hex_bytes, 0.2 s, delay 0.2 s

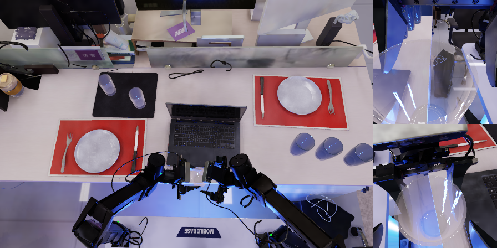R 27 1034 206, -79 59 14, 20 3 98, 87. L 3 1072 216, 96 27 -2, -2 -1 -100, 59. Camera 1209, -4 92 38, 100 4 0

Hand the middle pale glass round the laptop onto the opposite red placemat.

7FB80A80C7F47FC8107388038047FF7FB80080F807
